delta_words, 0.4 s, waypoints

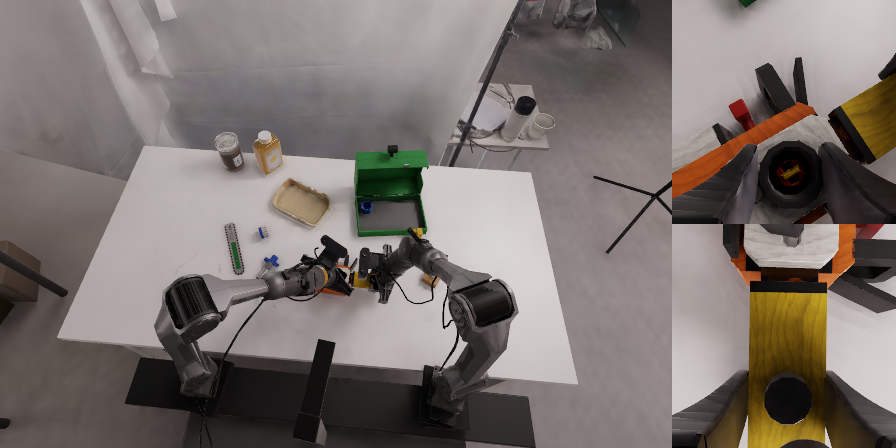R 112 1000 409, -34 94 5, 14 0 99, 41. L 8 975 425, 36 82 45, 78 0 -62, 34. Camera 1059, 0 86 51, 100 -1 0

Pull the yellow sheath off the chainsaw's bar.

R right 43 down 1 near 6 tipaway 0 close 41 L down 1 near 1 tipaway 0 close 34
